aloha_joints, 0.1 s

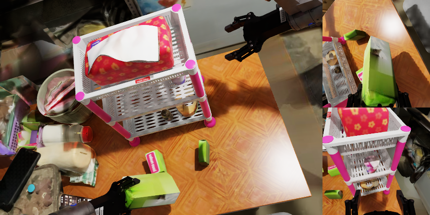R joints 68 43 -63 -66 42 18 63, 565 -111 292, 20 83 -52, 97 -24 -1, 70. L joints -25 96 57 -129 2 -5 -30, 304 213 149, 30 -51 -81, -78 36 -52, 56. Camera 164 -37 899, 42 17 -89, -16 -95 -25
[-0.436, 1.667, 0.989, -2.252, 0.032, -0.080, -0.517, 0.80, 1.186, 0.756, -1.092, -1.154, 0.738, 0.316, 1.094, 0.99]

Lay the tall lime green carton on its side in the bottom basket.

[-0.360, 1.658, 1.119, -2.254, -0.135, -0.012, -0.182, 0.62, 1.186, 0.756, -1.092, -1.154, 0.738, 0.316, 1.094, 1.00]
